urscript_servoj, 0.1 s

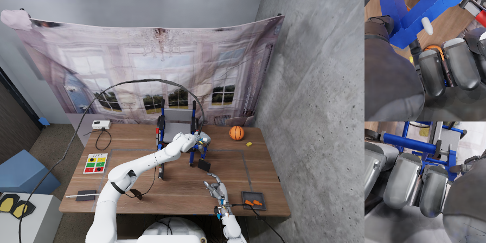R joints -101 -30 1 -121 29 19 -5, 403 -188 224, 48 86 17, -83 38 41, 67, tips -64 -118 236, -60 -198 237, -25 -138 135, -4 -141 131, 14 -147 123. L joints -11 14 71 -91 30 23 -49, 575 -183 271, 2 2 -100, 90 -43 1, 23, tips -60 146 219, -60 181 221, -30 148 124, -9 149 120, 11 155 112. Camera -74 -9 1244, 67 -3 -74, -1 -100 3
servoj([-1.7579, -0.5208, 0.0107, -2.1157, 0.5065, 0.3346, -0.0860]) # right
rq_move(75) # right
set_thumb([-0.064, -0.118, 0.236]) # right
set_index([-0.060, -0.198, 0.237]) # right
set_middle([-0.025, -0.138, 0.135]) # right
set_ring([-0.004, -0.141, 0.131]) # right
set_little([0.014, -0.147, 0.123]) # right
servoj([-0.1989, 0.2496, 1.2336, -1.5966, 0.5278, 0.4030, -0.8479]) # left
rq_move(193) # left
set_thumb([-0.060, 0.146, 0.219]) # left
set_index([-0.060, 0.181, 0.221]) # left
set_middle([-0.030, 0.148, 0.124]) # left
set_ring([-0.009, 0.149, 0.120]) # left
set_little([0.011, 0.155, 0.112]) # left

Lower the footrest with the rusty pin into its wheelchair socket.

rq_move(67) # right
set_index([-0.060, -0.197, 0.237]) # right
servoj([-0.1773, 0.2543, 1.2484, -1.5873, 0.5399, 0.3997, -0.8243]) # left
rq_move(255) # left
set_index([-0.060, 0.182, 0.221]) # left
